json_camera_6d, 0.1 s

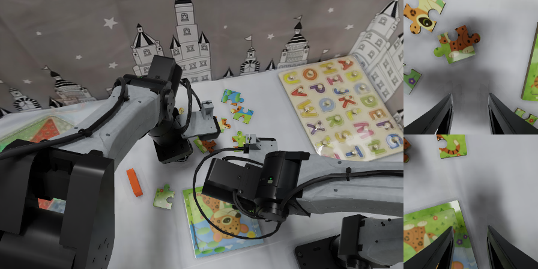R 111 111 652, 6 9 99, 100 1 -6, 40. L -47 32 698, 22 38 90, 30 85 -43, 42. Camera 684, 0 -44 -90
{"right": {"position": [0.111, 0.111, 0.652], "rotation": [0.013, -0.996, 0.093, 0.998, 0.007, -0.061], "gripper": 0.040}, "left": {"position": [-0.047, 0.032, 0.698], "rotation": [0.930, -0.361, -0.071, 0.297, 0.851, -0.433], "gripper": 0.042}}

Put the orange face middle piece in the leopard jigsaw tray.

{"right": {"position": [0.070, 0.054, 0.673], "rotation": [0.058, -0.983, 0.175, 0.998, 0.052, -0.037], "gripper": 0.050}, "left": {"position": [-0.080, -0.026, 0.719], "rotation": [0.907, -0.421, -0.022, 0.373, 0.824, -0.428], "gripper": 0.052}}
